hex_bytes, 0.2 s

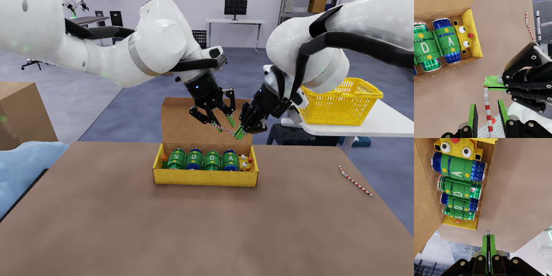R 102 364 592, -50 86 1, 21 14 -97, 5. L 57 323 577, 51 86 -2, 85 -51 -11, 37. Camera 595, 1 54 84, 100 -1 0

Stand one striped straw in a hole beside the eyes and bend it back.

800800800800800800FF080A7F1891800800800957
